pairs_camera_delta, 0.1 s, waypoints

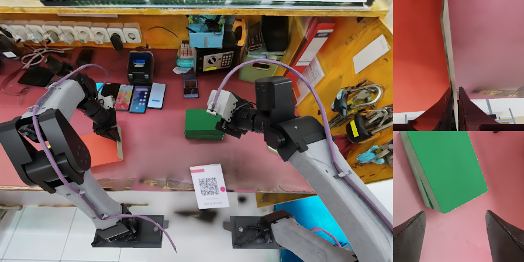R 94 -42 548, -58 -20 79, 34 -94 1, 55. L -307 28 670, 18 49 85, 95 -31 -2, 6. Camera 694, 1 -45 -89

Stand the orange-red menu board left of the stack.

R: position x=-92 y=+39 z=+30 rotation rx=+17.9 ry=-7.8 rz=-26.1 grip=+1 | L: position x=+39 y=-42 z=+0 rotation rx=-3.2 ry=-12.1 rz=-26.1 grip=-6
